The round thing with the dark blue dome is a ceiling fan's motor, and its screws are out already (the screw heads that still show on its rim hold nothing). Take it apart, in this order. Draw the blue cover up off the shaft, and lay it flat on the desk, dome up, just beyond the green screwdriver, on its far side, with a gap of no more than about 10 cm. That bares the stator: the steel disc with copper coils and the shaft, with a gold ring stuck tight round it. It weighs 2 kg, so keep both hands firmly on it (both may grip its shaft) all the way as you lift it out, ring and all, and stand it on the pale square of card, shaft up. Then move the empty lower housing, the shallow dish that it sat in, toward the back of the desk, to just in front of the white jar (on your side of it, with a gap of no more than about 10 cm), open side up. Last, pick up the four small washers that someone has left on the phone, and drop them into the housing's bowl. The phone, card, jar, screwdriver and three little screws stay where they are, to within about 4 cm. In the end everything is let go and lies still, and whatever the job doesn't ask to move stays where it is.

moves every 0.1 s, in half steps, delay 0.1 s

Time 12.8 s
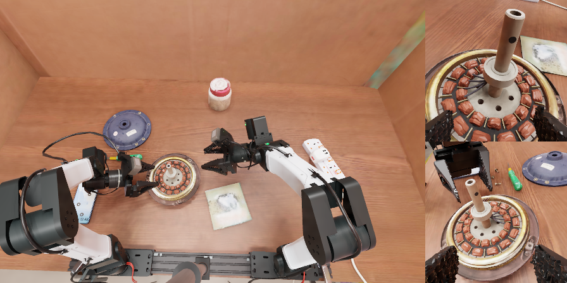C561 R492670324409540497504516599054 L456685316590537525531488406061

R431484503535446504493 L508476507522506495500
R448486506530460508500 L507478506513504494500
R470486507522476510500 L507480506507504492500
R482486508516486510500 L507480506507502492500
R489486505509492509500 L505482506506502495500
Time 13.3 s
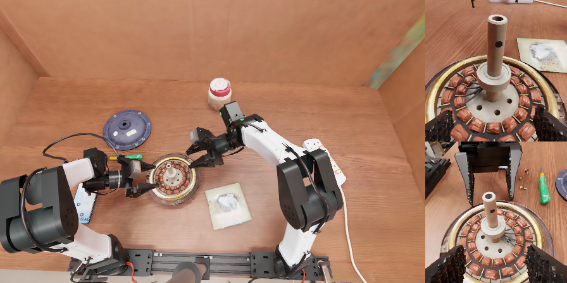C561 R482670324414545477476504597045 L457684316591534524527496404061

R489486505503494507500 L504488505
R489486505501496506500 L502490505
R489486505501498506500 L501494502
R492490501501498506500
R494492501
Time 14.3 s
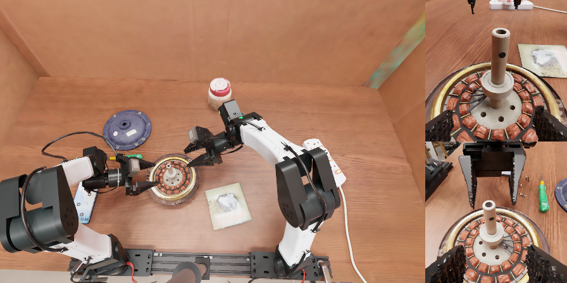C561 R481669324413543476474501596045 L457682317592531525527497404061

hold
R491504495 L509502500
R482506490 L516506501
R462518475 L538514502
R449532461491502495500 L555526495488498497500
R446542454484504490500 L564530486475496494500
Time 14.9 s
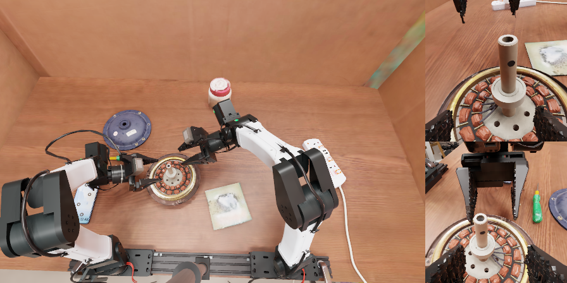C561 R474668324412540476471493596045 L460682321591531527525511404061

R451546461481508487500 L559534484464492492500
R467540476483510486500 L544534485460490494500
R483542481483510486500 L528534485461490496500
R498542490484510485500 L512530488469490499500
R507540492487508486500 L505528487476492500500
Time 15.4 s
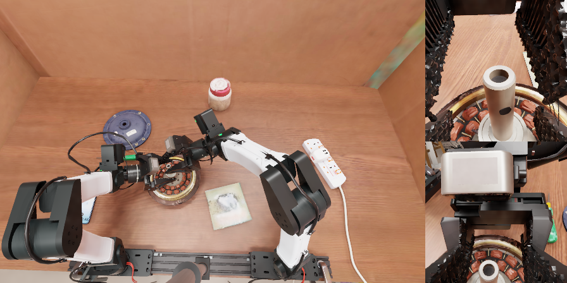C561 R463671319412539475470495595045 L470684321592529525525506403061

R511536495490508487500 L500528487480494500500
R513532494491506491500 L500528485485496500500
R512532492491506491500 L500526485487496501500
R512530492491506491500 L500526485487496501500
R509522496494504492500 L499522489488496503500
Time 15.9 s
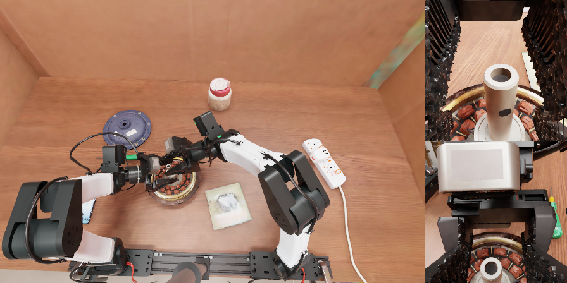C561 R464673318412541475472499596045 L471685321592530525526501404061

R504512500498502495500 L500514496492498501500
R504508500 L499508498
R504504498 L499504498
hold
hold
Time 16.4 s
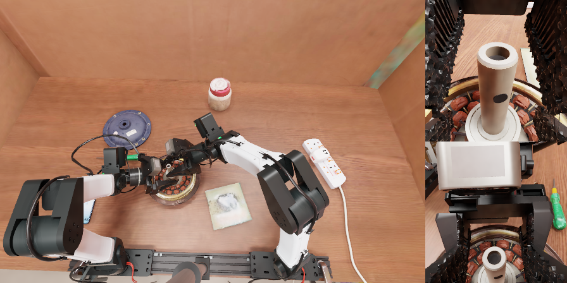C561 R464676318413543475473501596045 L471687320591532525528497404061

hold
hold
hold
R500498500501500502460 L499500498502500499460
R498498501501500502460 L500500500502500499460
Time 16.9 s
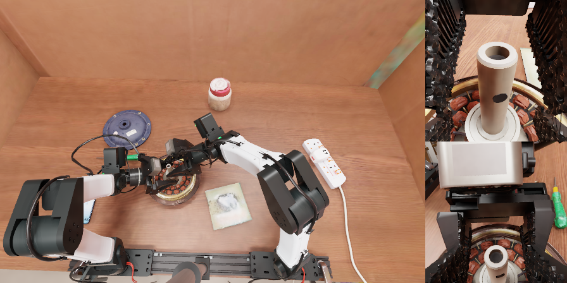C561 R465676318413543475473502596034 L471687320591532525528496404051

R500498500501500502478 L500498500503500501460
R500498500500500500485 L502498499502502499469
R500498500500500500485 L500496500502502499469
R500496500500500500485 L500496500502502499469
R500490500 L500490500
R500484500 L500484500
R500480500 L500478500
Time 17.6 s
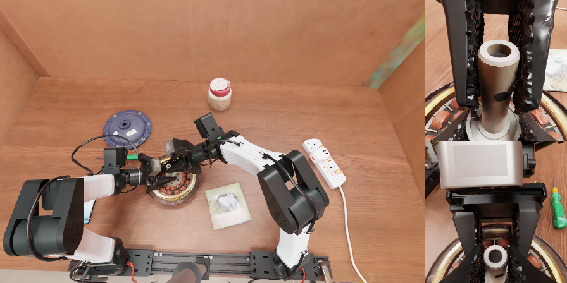C561 R465676318413543475473501596015 L470687320591532525528497404033

R498474501 L502472499
R499472503 L503472501
R497472503 L503474503
R497472503 L502472504505502496490
R497472503 L502474504504502494490
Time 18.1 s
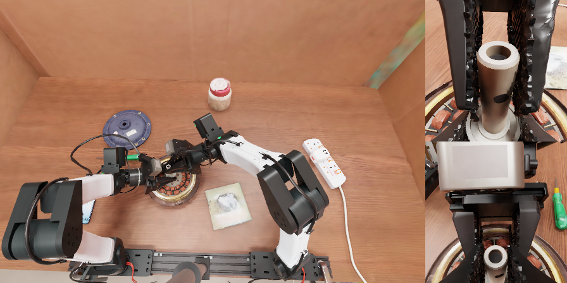C561 R465676318414544475472501596015 L470688319590534525528497404033

R497474503 L502472505505502496490
R498474505 L504472505506502493490
R498474505 L504474505506502493490
R495474504 L502474505506502493490
R495474504 L504476505506502493490
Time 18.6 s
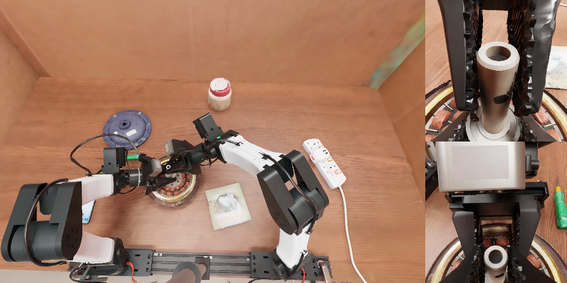C561 R465676317414545474472502596015 L470688319590535525528495404033

R495474504 L504476505506502493490
R495474504502502505490 L504476505506502493490
R496476502502500505490 L504476505508502494490
R496478502502500505490 L502478505508504494490
R496482502501500506490 L502482504506504495490
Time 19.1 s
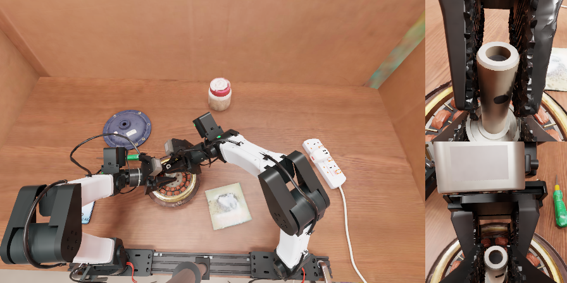C561 R465675317415546475473503596015 L471687319590535525529494404033

R496486500501498506490 L503486503506504495490
R496486500501498506490 L503486503506504495490
R497486499501498506490 L503486503506504495490
R497488499501498506490 L501488502505504496490
R497488497501496506490 L503488501505504496490
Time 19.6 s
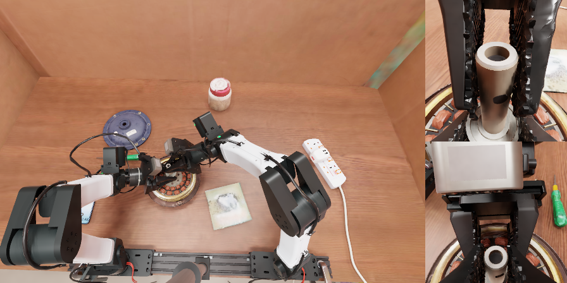C561 R465675318414546476474503597015 L471686319590535525529495404032

R497490497501496506490 L503488501505504496490
R497490497501496506490 L503490501505504496490
R498490496501496506490 L503490501505504496490
R498490496500496504490 L504490500503504497490
R498492496 L504490498503504497490
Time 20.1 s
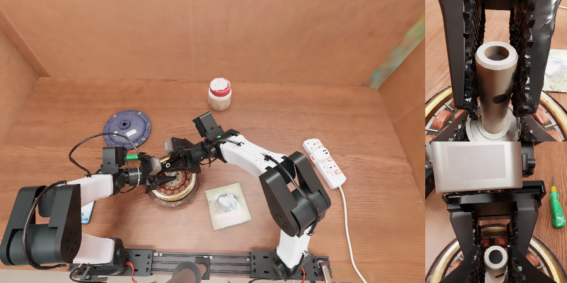C561 R464674318414545476474502597015 L470686319590535526529496404032

R498492496 L504492498503504497490
R498492496 L504492498503504497490
R498492496 L505492498503504497490
R498492496 L505492498503504497490
R499494494 L505492496
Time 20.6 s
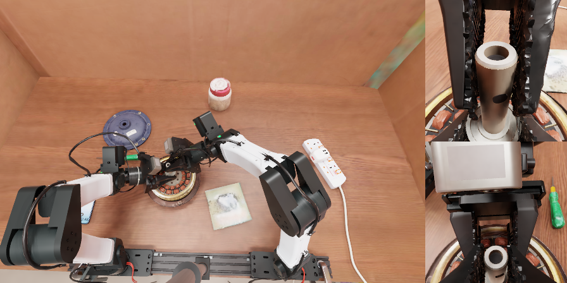C561 R464674318414545477475502597015 L470686320590535526529496404032

R499494494 L505494496
R499496492 L504494494
R499496494 L504496494
R499496494 L505496496
R498496495 L505496496
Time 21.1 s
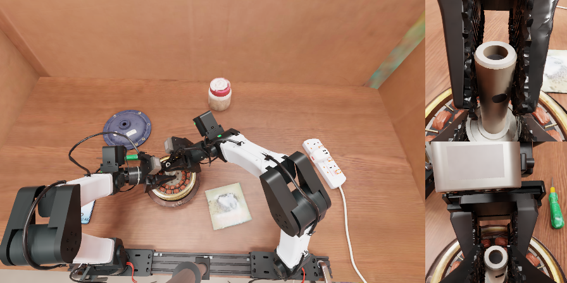C561 R464674318414545476474502597015 L470685320590534526529497404032

R498496495 L503496497
R498496495 L501496497
R498496495 L503496497
R498496495 L503496497
R498496495 L503496497
R498496496 L503496497
R498486496 L503484497
R498474496 L501474497
R505450496 L506450495
R511430495 L514430496
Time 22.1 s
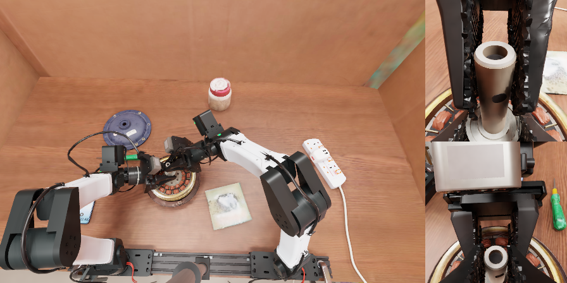C561 R465672318414545475473504596015 L470684319590535525528495404032

R535438486504506505490 L539438489505506496490
R561458479506512504490 L564458482505512496490
R563484474501514502490 L566484476497514497490
R567504465493514499490 L568506462487512500490
R571516463491514500490 L571518459487510500490
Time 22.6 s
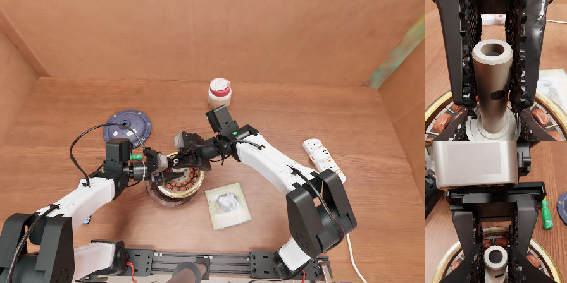C561 R474661316412544482479498598015 L479673317593531521522502402032

R568518462493512499490 L569522460487508501490
R569520460491512500490 L570524457486508502490
R574522460491512500490 L572526456485508505490
R570522461491510500490 L569528460485506505490
R569526460493510499490 L569532460487506506490
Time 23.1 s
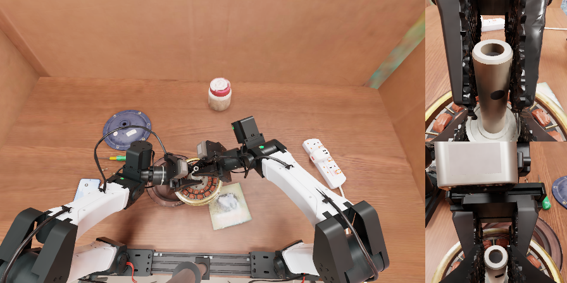C561 R489660310411544490488499599015 L495672311595530511511502401032

R572530461494510501490 L573538462488506508490
R568530462494510501490 L567538465488504508490
R565544464496510500490 L567552467491506509490
R565554468498512501490 L565564475493506510490
R547548478498508501490 L546558486495502509490
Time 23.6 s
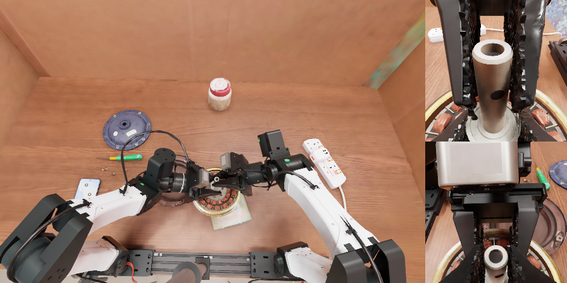C561 R503663303410544497498501600015 L509674303596530501501499400032

R534554482498506501490 L533566490495500509490
R524558489501506502490 L524570496497498508490
R523564487499508503490 L522576495496498511490
R516550486496504502490 L515562493494496511490
R512544488 L511554495493496510490
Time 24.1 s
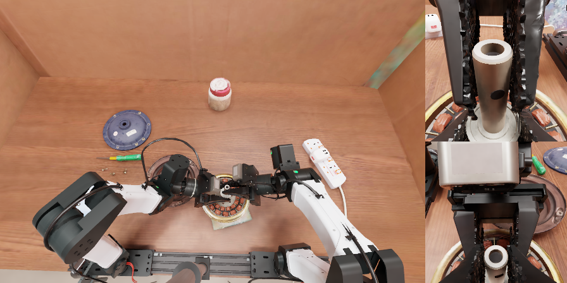C561 R510671300410544503504500600015 L516682300595530494494500400032

R509542491498502501490 L509552500495494509490
R509546491 L508556499493494510490
R508544490494502501490 L507554497492494510490
R507538490494502501490 L505548498492494510490
R503538492494500501490 L502548499492492510490
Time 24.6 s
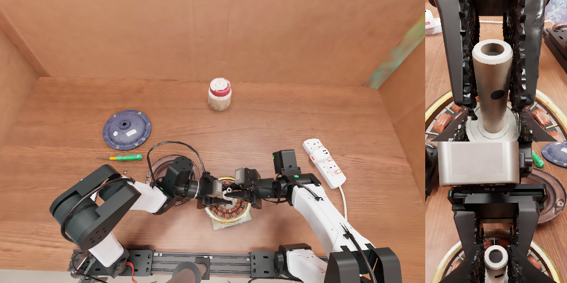C561 R511675300410544506506499600015 L518686300595529492492501400032

R503540492494500501490 L502550499492492510490
R500542491492500501490 L499554498490490511490
R500540491492500501490 L499550498490490511490
R499534489492498501490 L498544496490490511490
R499528489492498501490 L498538496490490511490
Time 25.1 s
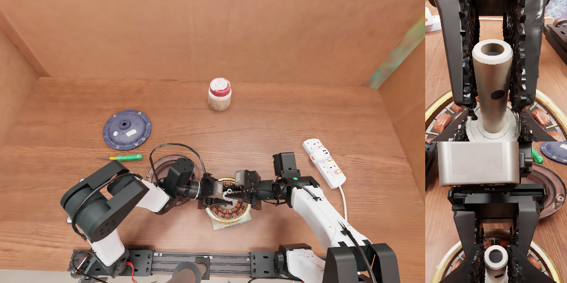C561 R512677300411544507507498600015 L518689300595529492491502400032

R499526489492498501490 L498538496490490511490
R499526489492498501490 L498536496490490511490
R499526489492498501490 L498536496490490511490
R499522489492498501490 L498532496492490510490
R501516493 L497526499493490510490
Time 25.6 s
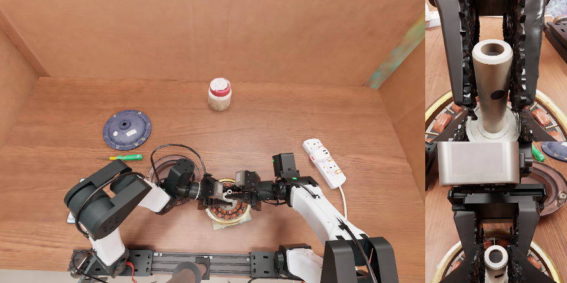C561 R512679300410543506507500600015 L518691299595530491491500400032

R500510496 L496520502494490507490
R498506496 L495516504496490506490
R498506496 L495516502496490506490
R498506496 L495516502496490506490
R498506496 L495516502496490506490
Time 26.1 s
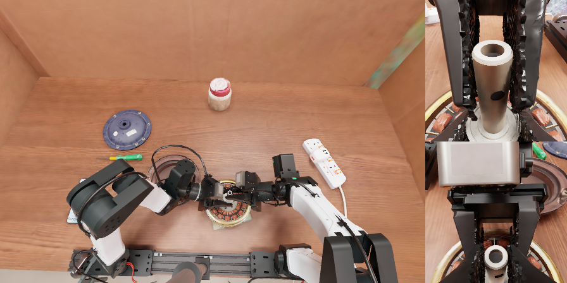C561 R512680300410543505506501600015 L518692299595531491491499400032

R498506496 L495516502496490506490
R498506496 L495516502496490506490
R498506496 L495516502496492506490
R498506496 L495516502496492506490
R498506496 L495516502496492506490
R498506496 L495516502496492506490
R498506496497500499530 L495516504496492506531
R498506496497500499530 L495516502496492506531
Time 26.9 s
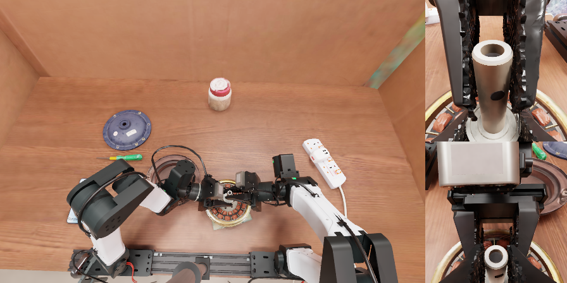C561 R512679300409542505506500600019 L518692299595530491491499400035

R504514494495502494521 L494520505495490509524
R514536498493506479500 L483534521494480516500
R517544503493508475500 L483534525496480515500
R517544503495508474500 L485530525497480512500
R527538505497508475500 L476520520499484512500
